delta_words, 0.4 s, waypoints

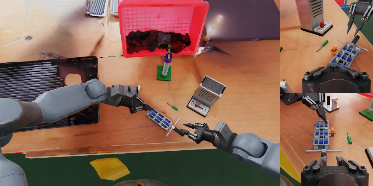R 210 865 235, -55 72 43, 62 1 78, 27. L 66 872 327, 82 57 -5, -6 1 -100, 0. Camera 901, 1 90 43, 100 -1 0

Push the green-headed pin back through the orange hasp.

R left 1 up 2 away 51 tipnear 1 tipright 2 open 1 L left 2 down 3 near 2 tipaway 0
